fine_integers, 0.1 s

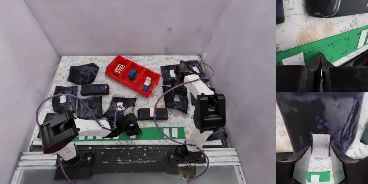R 352 -291 71, 28 -4 -96, -3 -100 3, 36. L 145 -54 17, 33 -54 -77, 0 -82 58, 0. Camera -126 -34 912, 52 -1 -85, -2 -100 0
35171,-29131,7054,30734,-395,4411,3648,14492,-5359,1738,24952,1389,4278,0

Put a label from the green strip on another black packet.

36672,-29173,7139,30931,67,5183,2780,14300,-4748,965,25327,1360,4227,0
